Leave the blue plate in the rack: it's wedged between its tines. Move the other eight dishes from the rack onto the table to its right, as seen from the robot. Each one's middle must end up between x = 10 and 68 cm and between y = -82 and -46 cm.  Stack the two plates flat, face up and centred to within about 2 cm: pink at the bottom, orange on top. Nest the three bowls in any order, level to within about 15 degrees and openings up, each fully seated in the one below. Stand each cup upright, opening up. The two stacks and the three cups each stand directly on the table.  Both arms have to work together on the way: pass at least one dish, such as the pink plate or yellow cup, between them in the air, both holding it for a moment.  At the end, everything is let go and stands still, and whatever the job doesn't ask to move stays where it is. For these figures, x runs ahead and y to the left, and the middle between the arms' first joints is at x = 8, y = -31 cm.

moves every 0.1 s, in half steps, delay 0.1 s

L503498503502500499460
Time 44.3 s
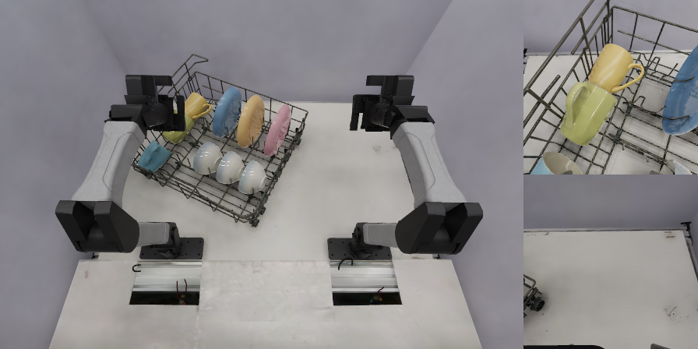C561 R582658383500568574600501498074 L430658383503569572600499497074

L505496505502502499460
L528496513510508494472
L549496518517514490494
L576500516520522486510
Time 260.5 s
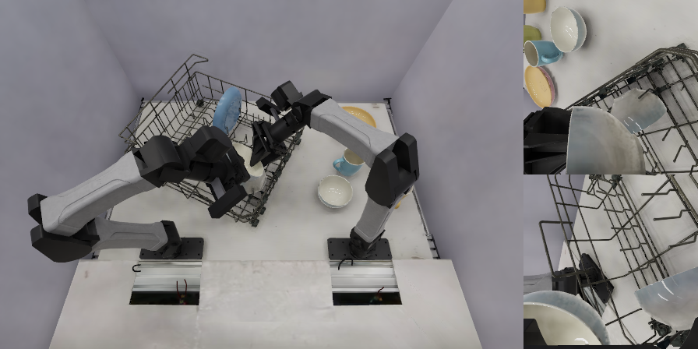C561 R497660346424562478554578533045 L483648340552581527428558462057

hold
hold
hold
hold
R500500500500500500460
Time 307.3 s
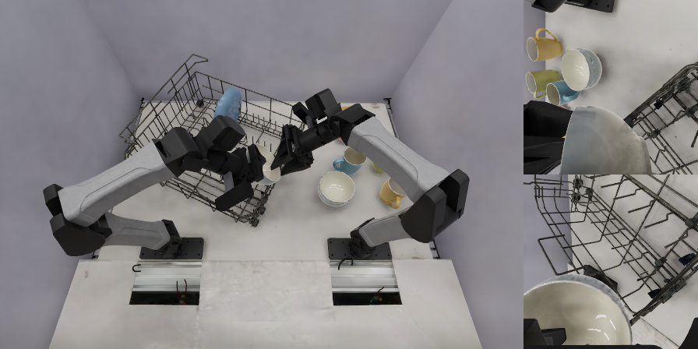C561 R511654338423564495563577504044 L498649341562578510425563481061

R497526512498504491500
R499522514500504492500
R499522514500504492500
R499522512500504492500
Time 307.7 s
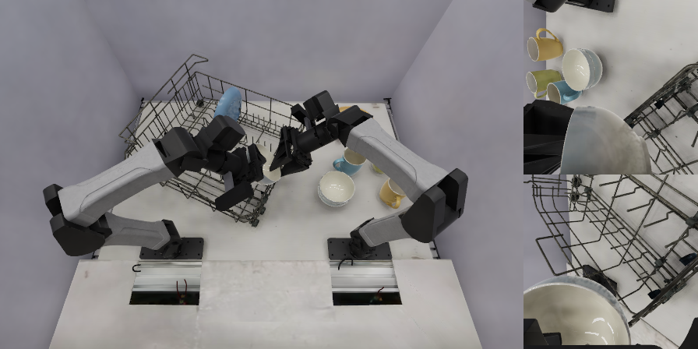C561 R511655338423564495564577504044 L498649341562577510425563481061

R501522513500504492500
R501522513498504491500
R501522513498504491500
R501522513498504491500
R501520513498504491500
R501520513498504491500
R501520513500504492500
R501520513500504492500
R501520513500504492500
R501520513499504494500
R501520513499504494500
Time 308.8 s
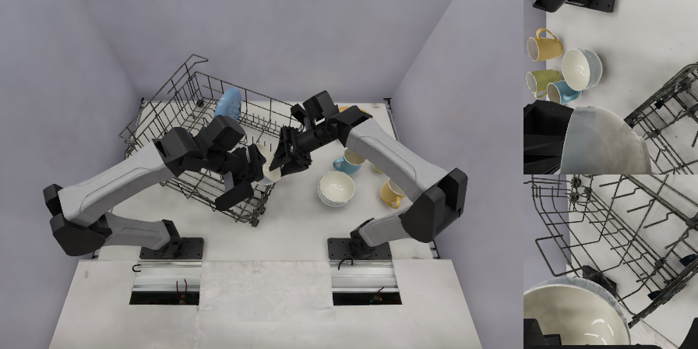C561 R510655338423564495564577504044 L498649341562577510425563481061

R502518511497504493500
R502516509497502493500
R502514509497502493500
R502514509499502494500
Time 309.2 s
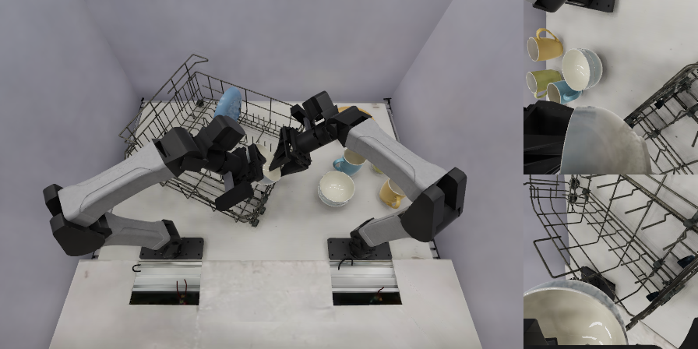C561 R510656338424565495564576504044 L498649341562577510425563481061

R502512509
R503510507
R503510507
R503510507
R503510507
R503510507
R503510507
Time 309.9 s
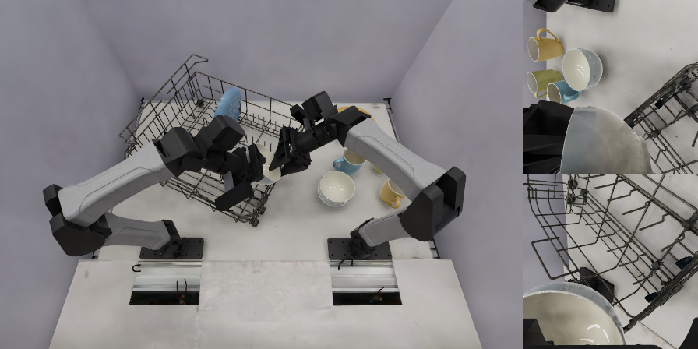C561 R510656339424565495565576504044 L498649341562577510425563481061

R501506504
hold
hold
hold
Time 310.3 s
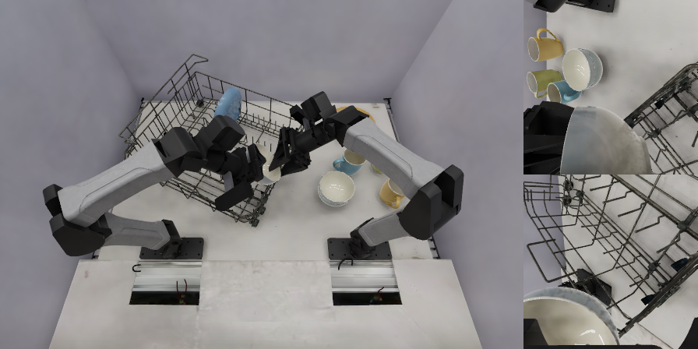C561 R510658339425566496566575503044 L498649341563577510425563481061

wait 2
R500502500500500500460
R498504501500500500460
R498506500500500500470
R496506499500500502492
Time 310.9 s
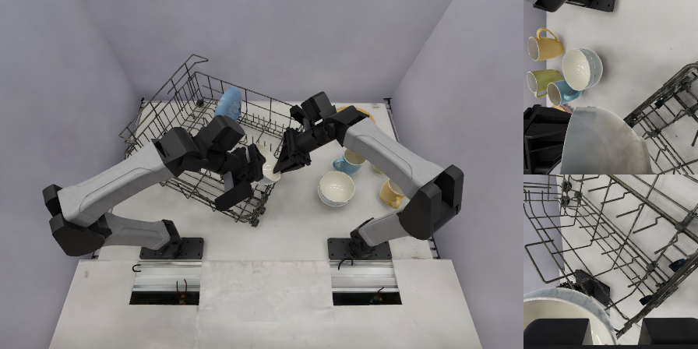C561 R511658339426567496567574503006 L498649341562577511425563481061

R496504499
R496504499 L504502501
R496504499
R496504499
R496504499
R496504499
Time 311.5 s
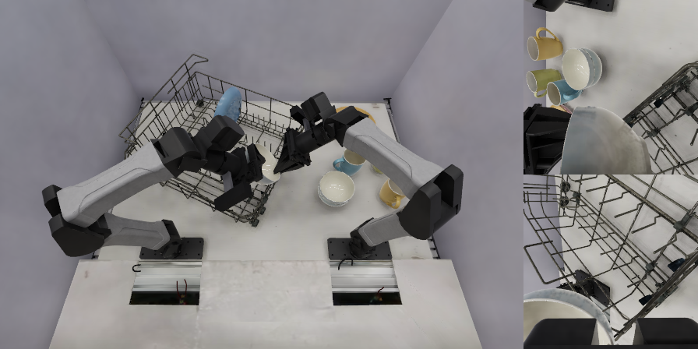C561 R511658339426567496567574502004 L497649341562578511425563481061

L504500499
L506500499
R499498498 L506500499500502498514
R499496498 L504502499499502498513
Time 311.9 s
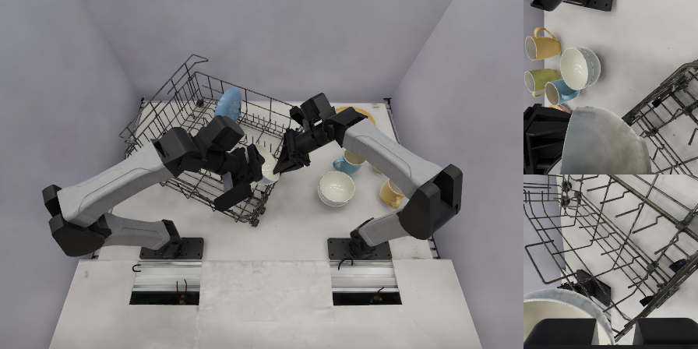C561 R510659339425566496566575502004 L497649341562578511424562481061

R496492499501498502497 L500502498498502500512
R497488497501498504498 L495506497
R495486497503498507498 L483496492497502505500
R493482496502496509498 L472488487496504507500
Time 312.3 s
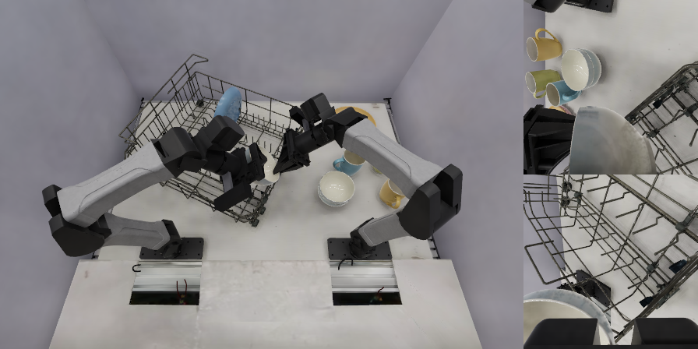C561 R510659340425566496566575502003 L497649341562578510424563481074

R493482496502496509498 L455466483494504507500
R495482495501498506498 L441450482495502505500
R499486494 L434442482
R504488493500498502498 L435442480497500503500
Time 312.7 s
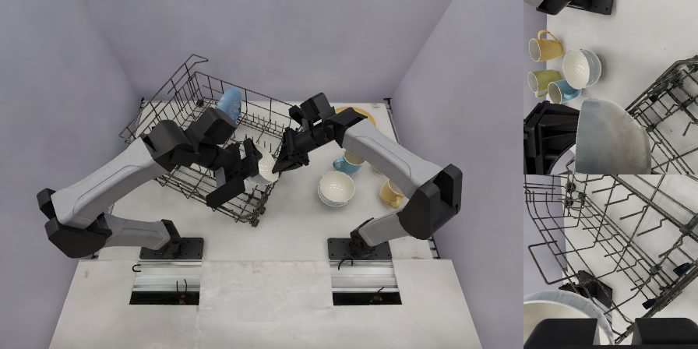C561 R509658340424565496565576504003 L493643341562577510425563482074

R525486498505498497498 L443466478494500507500
R546484505511498490498 L452494478491500512500
R570480510516500485498 L462520479488500516500
R586470518521504480498 L469528482488500516500
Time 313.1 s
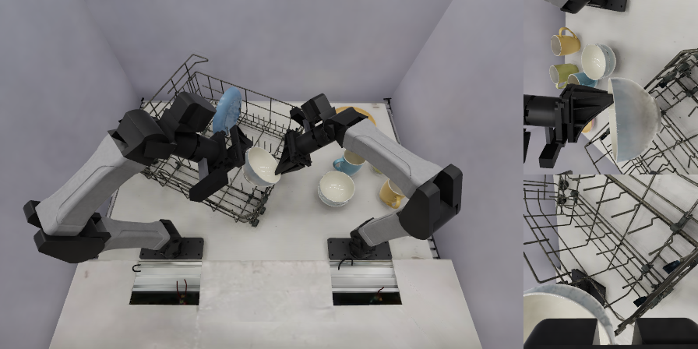C561 R513660340428569496569573505003 L488631341567574513428568485074

R590462519525504481498 L475528484489498514500
R594466512523502479498 L478524487489498512500
R597476507522500476498 L480518489491498510500
R600486505519500472498 L482516490492498508500
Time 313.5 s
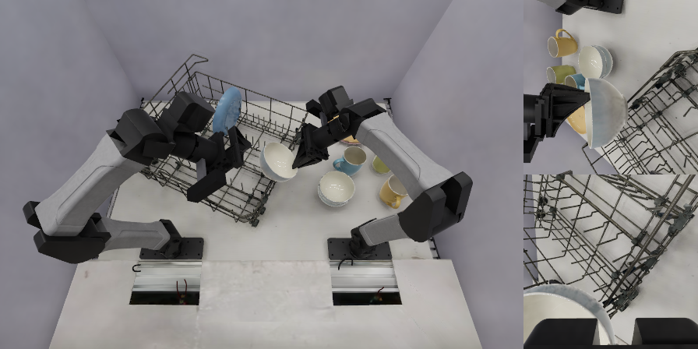C561 R526660345436577506577563509003 L488632340566574512427567484074

R574486499513500478498 L482516490494498509500
R572488499513498478498 L482518490492498508500
R577492498512498476498 L481518492491498510500
R590496501513498472498 L482518490491498510500
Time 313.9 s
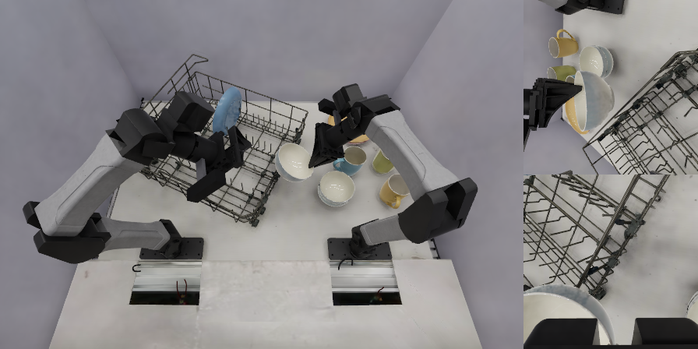C561 R540662347449585510586550511003 L488631340566574512428567485074

R572490501511498478498 L481518492493498511500
R573492497511498478498 L482522490491498510500
R577494496510496476498 L482524490491498510500
R590500494509496471498 L482524490491498510500
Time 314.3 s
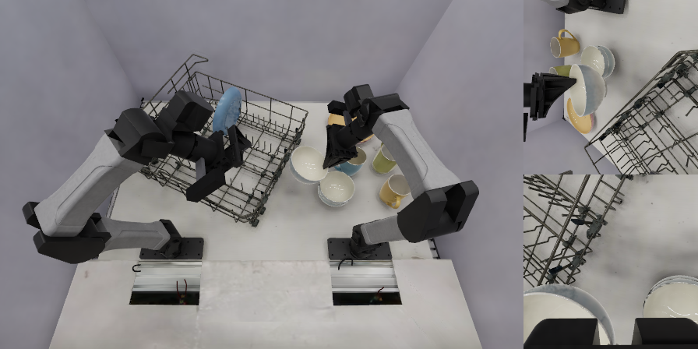C561 R550665348459590513591539512003 L488631340567574512428568485074

R576498493506498475498 L482524490491498510500
R577498489502496474498 L482524490491498510500
R582500484500496473498 L482524490491498510500
R590502482499498471498 L481524492491498510500
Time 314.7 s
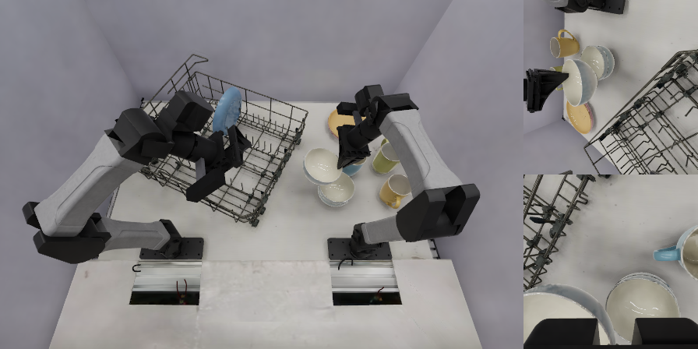C561 R562667349472595515596526514003 L487631340566574512428567485074

R570500484499498477498 L485520492494498509500
R559506483499498479498 L489516495494498507500
R551512483498500483498 L495512497497498505500
R551514485499502485498 L495510497
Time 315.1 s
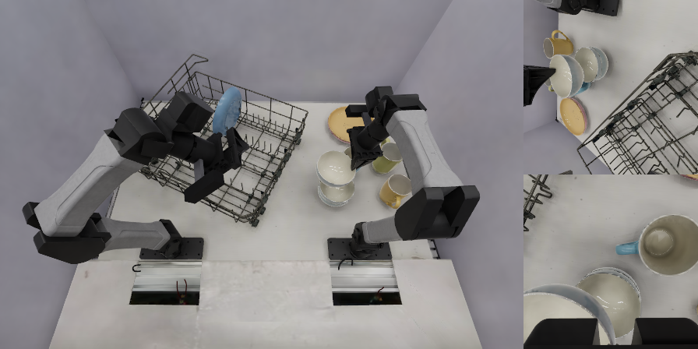C561 R573670348485598514598514513003 L486632339564576510426565483074

R537504490502502490498 L497510497
R522504495504500493498 L496508499
R511506496 L494508501
R507510496 L494510501
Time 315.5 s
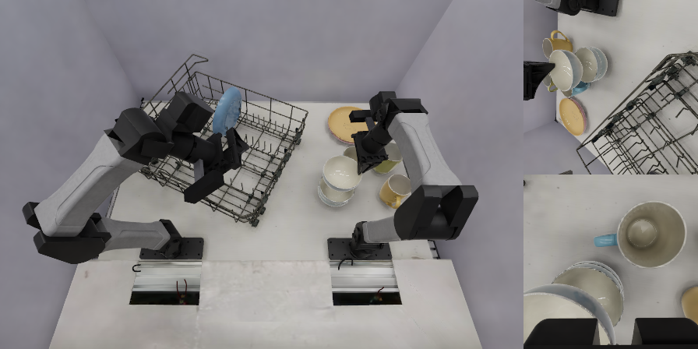C561 R578673347489599512599509512003 L486633339564576510426565483074

R505510495502502499498 L496508501
R505504497 L496508499
R505502497 L496508499
R503502495504502501498 L496508499
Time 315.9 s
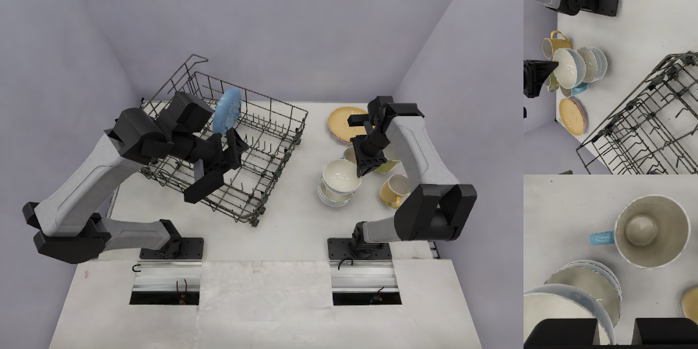C561 R578676346490599511599508513003 L486633339564576510426565483074

R506500493 L496508499
R507496496502502499498 L496508501
R507492497 L496508501
R505490497 L496508501
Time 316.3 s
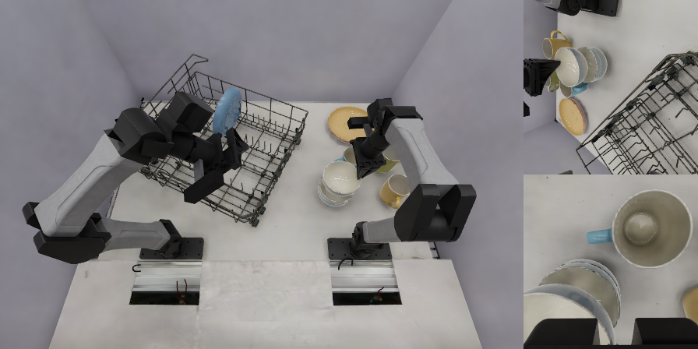C561 R579678346491599511599508512003 L486633339564576510426565483074

R503490497 L496508499
R503490497 L496508499
R501490496 L496508501
R501490496 L496508501
R501490496 L496508501
R501490494 L496508501
R501490494 L496508501
R501490494 L496508501
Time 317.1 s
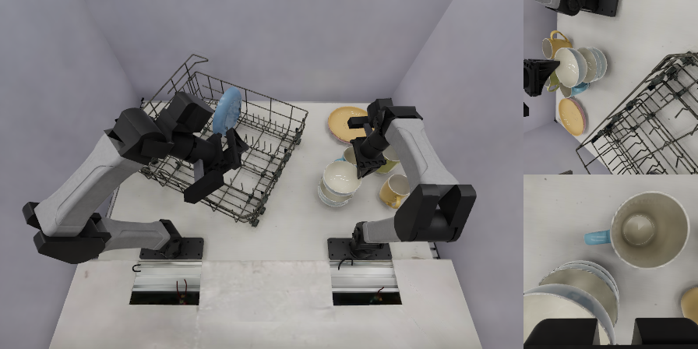C561 R579678346491599511599507512003 L486633339564576510426565483074

R501490494 L496508501
R501490496 L496508501
R501492496 L498506501
R501492496
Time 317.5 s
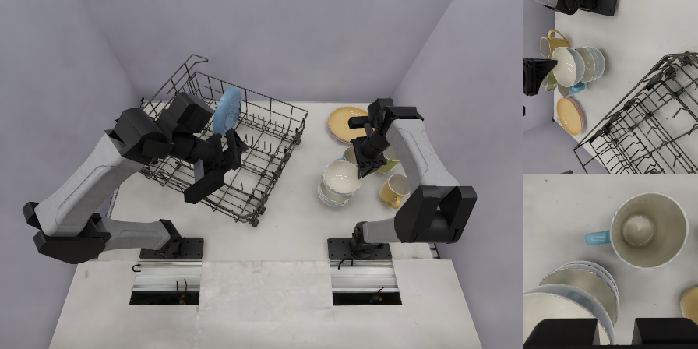C561 R579678346492599512599507512003 L485634339563577510425564482074

R501492496
R501492496
R501492496
R501492496
R501492496
R499494496
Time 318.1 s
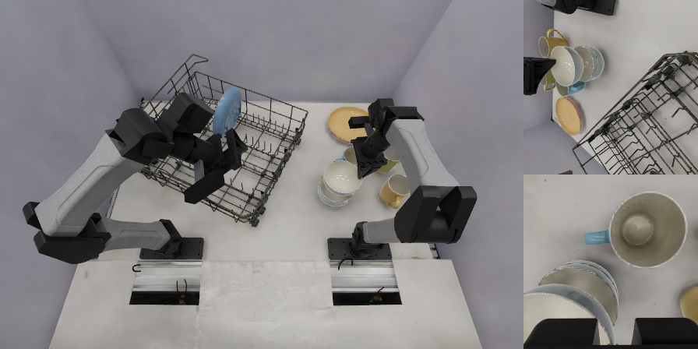C561 R579678346492599512599507512003 L485634339563577510425563482074

R499494498
R498496500
R498496501
R499496504
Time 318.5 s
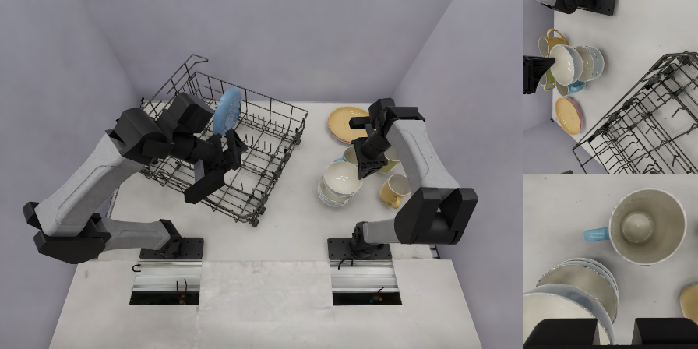C561 R579677345492599512599507512003 L485634339563577510425563481074

R499496504
R499500506
R498504510503500503498
R498510510
R497516512503502505498
R495520511503502505498
R496524509503502507498
R493526511503500507498
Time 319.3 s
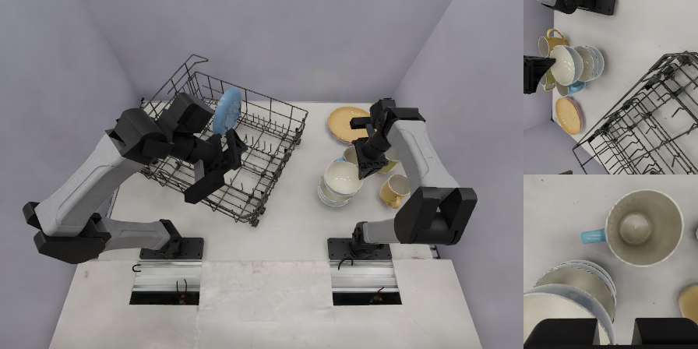C561 R580678346492599512599507511003 L485634339563577510425563481074

R493524511503500507498
R491524512503500507498
R491526512503500507498
R493526511503502507498
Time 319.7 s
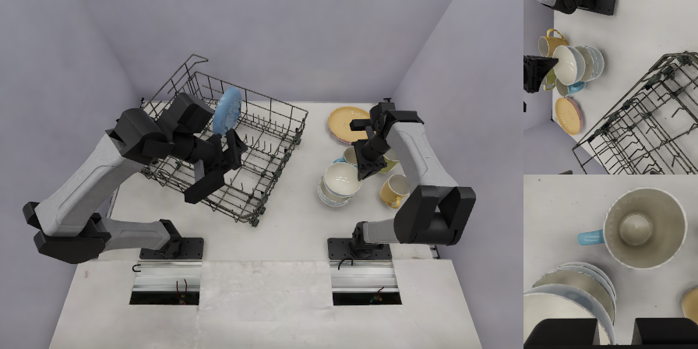C561 R580681346491599513599508510003 L485634339563577510425563481074

R493526511501500506498
R493526511501500506498
R491526510
R492528508
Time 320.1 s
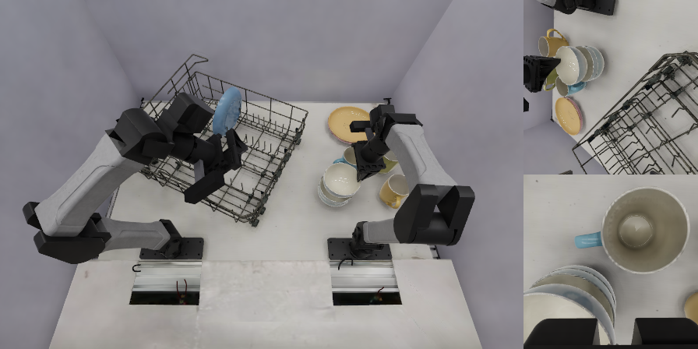C561 R580683346490599513599509510003 L485634339563577510425563481074

R492530506
R492528506
R492530506
R494530509
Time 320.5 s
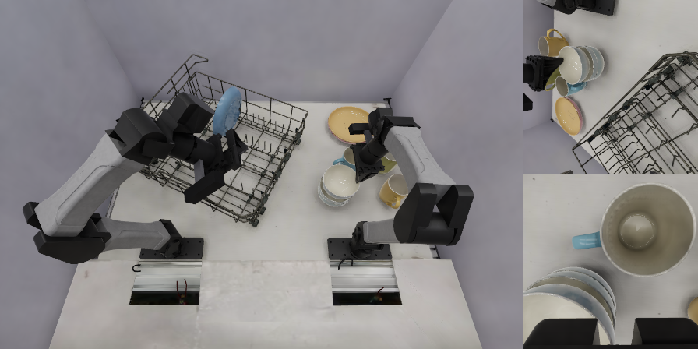C561 R580686346490599513599509510003 L485634339563577510425563481074

R494530509
R494530509
R492530508
R492530506
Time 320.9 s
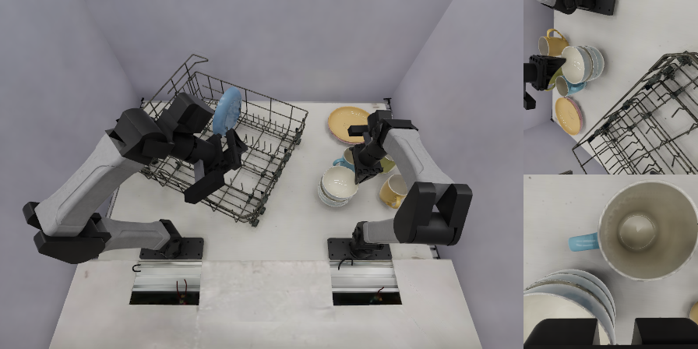C561 R580688346489598514599510510003 L485634339563577510425563481074

R494532507
R494534507
R496532507
R496532509
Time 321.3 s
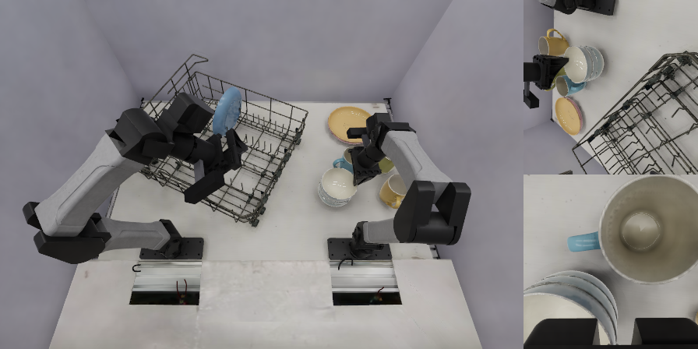C561 R579691346488598513599510510003 L485634339563577510425563481074

R498534508
R498538508
R500500500
R500500500500500500498
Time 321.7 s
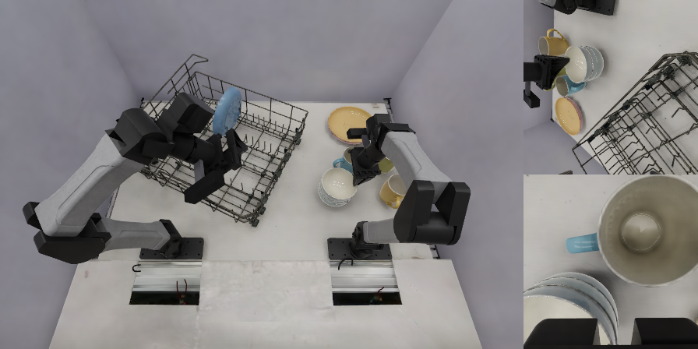C561 R580691346488598514599511509003 L485634339563577510425563481074

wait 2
R500500500500500500517
R500500500500500500517
R500500500500500500516
hold
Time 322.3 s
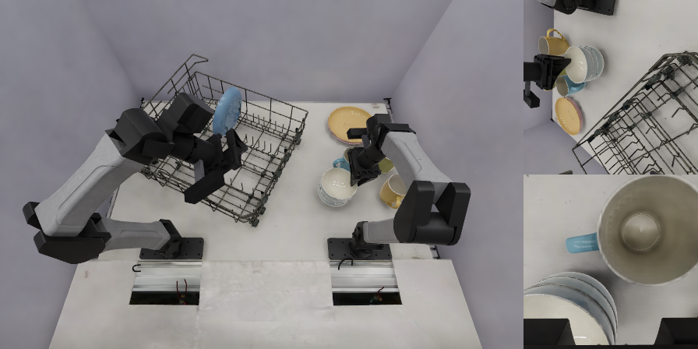C561 R580691346488598514599511509021 L485634339563577510425563481074

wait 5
R500502500
R499500498
R501488494498500500500
R503474488496498501500
R503454486
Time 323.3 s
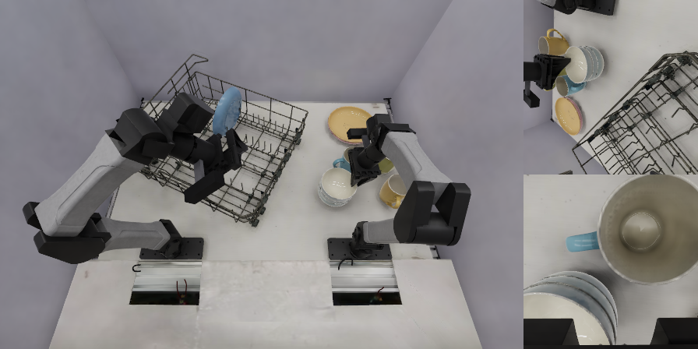C561 R580691346488598513599511509019 L485634339563577510425563481074

R506438485496500501500
R504422484
R502414484
R501424488498498500500
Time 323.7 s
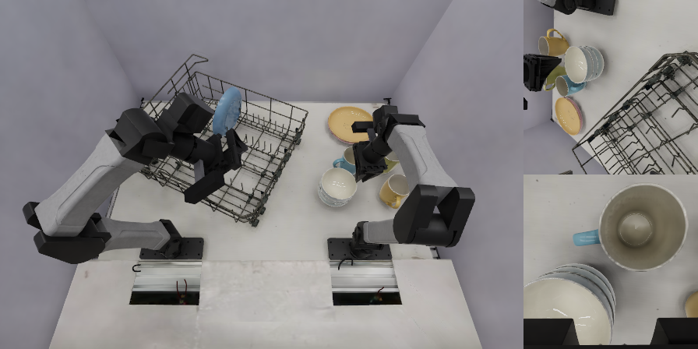C561 R581681346488598514599511509019 L485634339563577510425563481074

R500438492500498500500
R499468487
R499486487
R498496489
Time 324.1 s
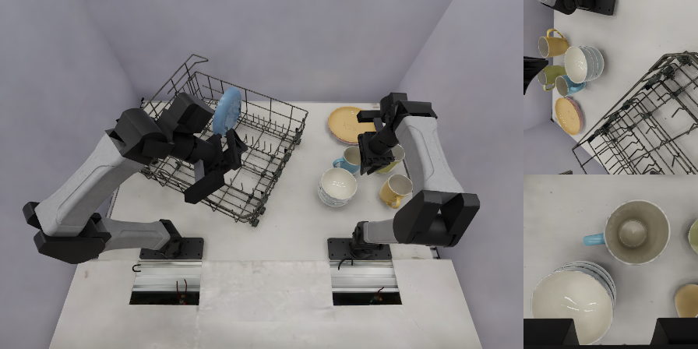C561 R581672346488598515599510510019 L485634339563577510425563481074

R499498494
hold
hold
hold
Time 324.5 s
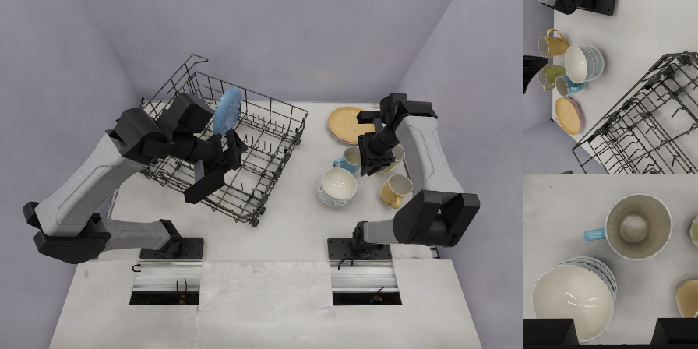C561 R581672345488598514599510510019 L485634339563577510425563481074

hold
hold
hold
hold
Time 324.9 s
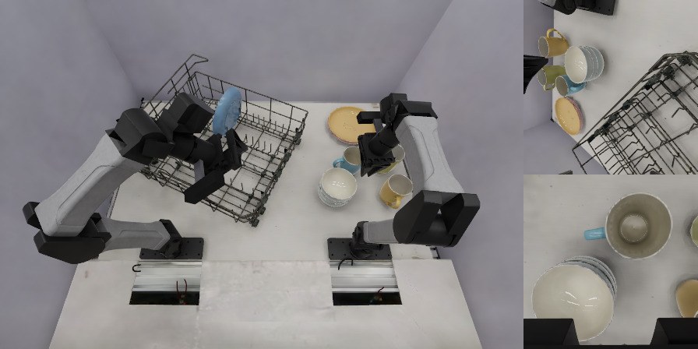C561 R581672345488598514599510510019 L485634339563577510425563481074

hold
hold
hold
hold
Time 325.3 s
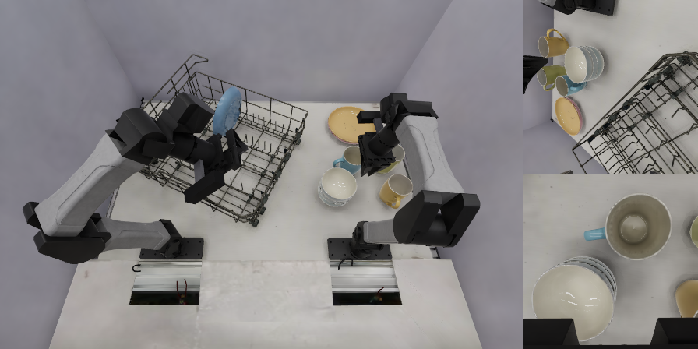C561 R581671345488598514599510510019 L485634339563577510425563481074

hold
hold
hold
hold
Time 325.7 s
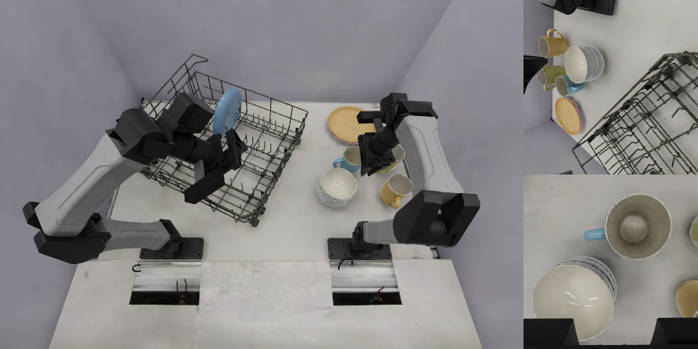C561 R581671345488598514599510510019 L485634339563577510425563481074

done
